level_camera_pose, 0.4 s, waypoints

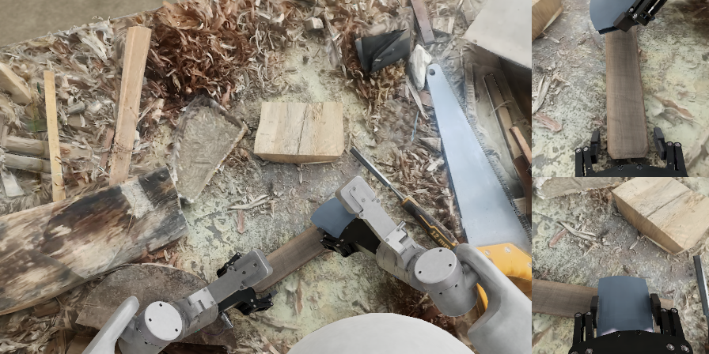R 123 1094 231, -48 73 49, 71 -2 71, 60. L -15 1146 142, 58 71 39, 56 0 -83, 65. Camera 1164, 0 96 27, 100 0 0
R531773308452573549571498571060 L496787285558571539556500417065

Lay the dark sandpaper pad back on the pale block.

R527766321439572531545500589019 L496783286558571539556500417071
